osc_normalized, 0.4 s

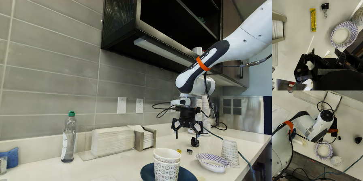R 572 -116 113, -3 10 -99, -92 -39 -1, 83. Camera 232 527 295, 76 -65 8, -65 -75 6

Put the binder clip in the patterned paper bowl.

[0.210, -0.605, -0.118, -0.073, -0.031, 0.130, -1.00]
